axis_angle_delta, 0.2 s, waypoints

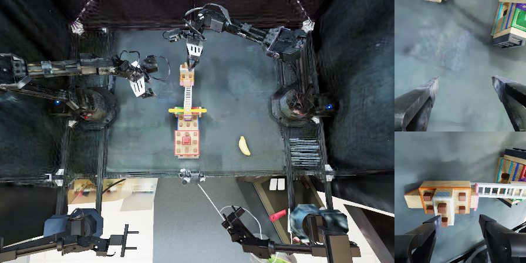R 161 17 127, -42 27 -87, -90 3 44, 53. L 49 177 134, -3 -48 -88, -94 -29 19, 60. Camera -310 -5 1035, 19 -1 -98, -1 -100 1

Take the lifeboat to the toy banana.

right position: 0.5 0.4 1.1; rotation: 0.96 -0.22 -0.19 2.1; gripper: 5.4
left position: 2.0 1.1 0.1; rotation: -0.43 -0.83 0.36 9.9; gripper: 6.0
